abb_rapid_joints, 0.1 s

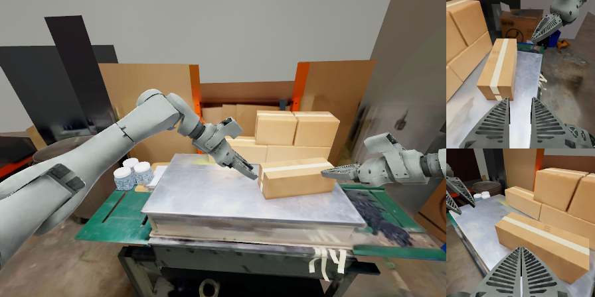R joints -58 -53 31 -118 28 -58 57, 557 -327 185, 64 51 -58, 63 -78 0, 0. L joints -10 35 49 -101 -26 59 -59, 571 -71 186, 11 -70 -71, -99 -15 0, 43. Base. Camera 60 28 576, 87 0 -50, -1 -100 -1
T_ROB_R: MoveAbsJ [-58.1,-53.2,30.8,-118.5,28.0,-58.3,56.9], vmax, fine, tool0;
T_ROB_R: g_MoveTo 0.0;
T_ROB_L: MoveAbsJ [-9.6,35.3,48.7,-101.1,-25.9,58.9,-59.5], vmax, fine, tool0;
T_ROB_L: g_MoveTo 43.1;
Set_base [0.0,0.0,0.0];

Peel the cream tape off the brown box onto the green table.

T_ROB_L: g_MoveTo 44.8;
Set_base [7.1,-6.9,0.0];
